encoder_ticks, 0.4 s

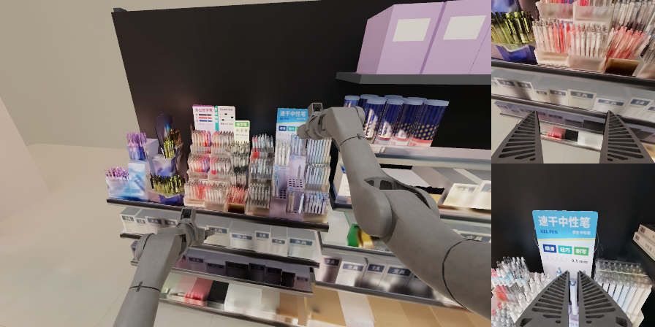R joints -15 -2 0 -66 1 -54 1, 790 -246 396, 92 0 -39, 0 -100 -1, 14. L joints 67 0 0 -103 1 55 0, 533 221 44, 77 -1 -64, -1 -100 0, 119. Base. Camera -108 23 678, 90 -1 -44, -1 -100 -1
1879,2026,2051,1296,2058,1429,2062,14,2808,2043,2053,880,2055,2679,2043,119,0,0,2048

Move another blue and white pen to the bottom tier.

1876,2026,2051,1297,2058,1435,2062,13,2808,2043,2053,880,2055,2679,2043,119,0,0,2048
